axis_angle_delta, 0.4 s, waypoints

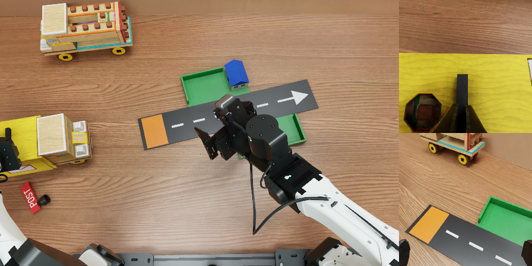R 320 -2 192, 69 59 -43, 65 -76 0, 93. L 280 473 170, 68 13 -72, 16 -99 -2, 9. Camera 31 40 899, 34 -1 -94, -2 -100 0

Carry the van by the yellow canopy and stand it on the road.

right rotation: 0.03 1.00 0.02 0.1; gripper: 9.4
left position: 2.0 -9.8 -0.7; rotation: -0.51 -0.14 0.85 2.7; gripper: 0.0
